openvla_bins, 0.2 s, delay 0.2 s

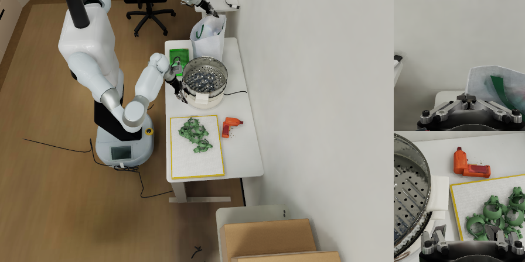R -56 -197 1439, 48 51 71, -15 85 -50, 68. L 148 -796 1656, 73 25 64, 6 90 -42, 3. Camera 1415, 0 -45 -89

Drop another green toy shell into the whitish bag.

126 148 151 123 127 136 190 128 128 128 128 128 128 0
